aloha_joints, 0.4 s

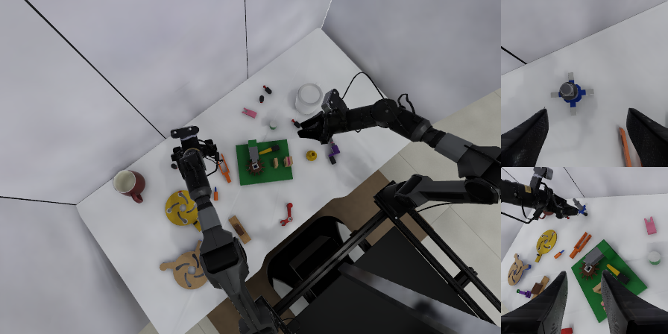R joints 7 81 -52 65 41 -53, 348 -149 255, 52 64 -56, 41 -77 -50, 32. L joints -18 134 -115 -2 45 10, 554 128 108, 45 -18 -87, -42 -91 -3, 77. Camera 240 140 1022, 15 -12 -98, -63 -78 0
[-0.310, 2.337, -2.000, -0.038, 0.779, 0.171, 0.77, 0.115, 1.415, -0.911, 1.135, 0.711, -0.917, 0.32]

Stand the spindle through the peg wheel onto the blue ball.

[-0.272, 2.401, -1.998, -0.062, 0.692, 0.137, 0.76, 0.115, 1.415, -0.911, 1.135, 0.711, -0.917, 0.32]
